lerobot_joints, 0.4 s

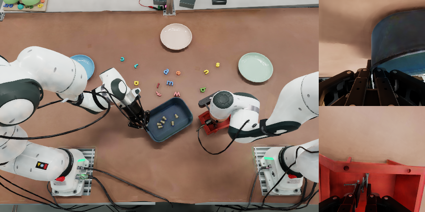R joints 25 5 31 -155 -22 150 51, 207 -230 38, 4 -19 -98, 42 -89 19, 16. L joints -14 17 -29 -145 -60 133 -17, 164 140 58, -60 -45 -66, 49 -86 14, 5. Camera -50 57 1034, 33 1 -94, -1 -100 -2
{"right_j1.pos": 24.9, "right_j2.pos": 4.8, "right_j3.pos": 31.2, "right_j4.pos": -155.4, "right_j5.pos": -21.9, "right_j6.pos": 149.7, "right_j7.pos": 51.1, "right_grip.pos": 18, "left_j1.pos": -14.3, "left_j2.pos": 17.3, "left_j3.pos": -29.4, "left_j4.pos": -145.3, "left_j5.pos": -60.3, "left_j6.pos": 132.6, "left_j7.pos": -17.4, "left_grip.pos": 6}

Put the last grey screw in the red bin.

{"right_j1.pos": 27.1, "right_j2.pos": -5.7, "right_j3.pos": 34.6, "right_j4.pos": -151.0, "right_j5.pos": -6.3, "right_j6.pos": 138.9, "right_j7.pos": 41.9, "right_grip.pos": 13, "left_j1.pos": -14.3, "left_j2.pos": 17.3, "left_j3.pos": -29.4, "left_j4.pos": -145.3, "left_j5.pos": -60.3, "left_j6.pos": 132.6, "left_j7.pos": -17.4, "left_grip.pos": 0}
